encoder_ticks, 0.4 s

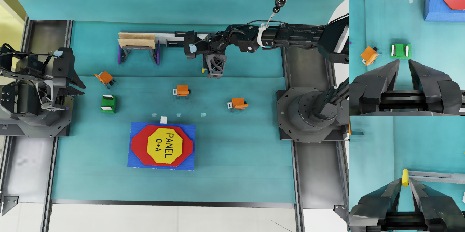R joints -30 12 25 10 43 -39, 174 -110 55, -1 22 -98, 100 4 0, 10. L joints 7 -52 48 -4 64 7, 15 266 227, 1 -49 -87, -100 0 0, 13. Camera -205 1 869, 22 0 -97, 2 -100 0
1706,2185,2330,2165,2534,1605,10,2131,1459,2590,2006,2774,2129,13

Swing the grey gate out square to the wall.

1706,2192,2328,2165,2542,1611,7,2131,1459,2590,2007,2775,2128,12
